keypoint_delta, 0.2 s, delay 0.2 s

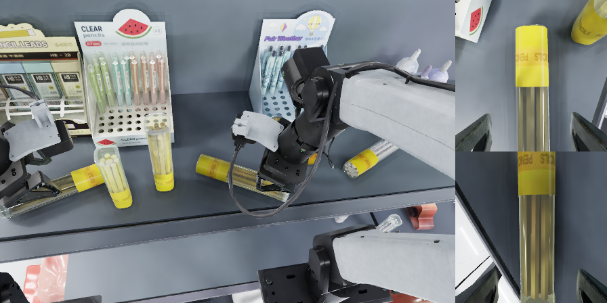R 109 488 302, -29 95 8, 30 1 95, 65. L -261 479 273, 36 90 25, 49 5 -87, 65. Camera 546, 6 82 57, 100 -8 0

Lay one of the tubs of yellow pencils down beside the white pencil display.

R493537502502500505500499496 L500499500497501505501500497
